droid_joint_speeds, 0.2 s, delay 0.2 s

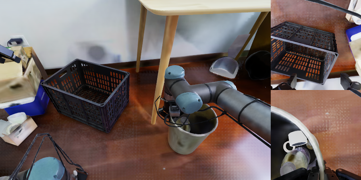R joints 116 -88 105 -105 -96 16, 383 -81 216, 2 -11 -99, -18 98 -11, 5. L joints 129 -112 90 -89 -115 30, 284 636 524, 52 -13 -84, -2 99 -17, 88. Camera -109 -14 850, 72 18 -67, 25 -97 0

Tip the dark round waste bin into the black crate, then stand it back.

[-0.01, -0.12, -0.20, 0.29, 0.14, 0.08, 1.00, 0.00, 0.00, 0.00, 0.00, 0.00, 0.00, 0.00]
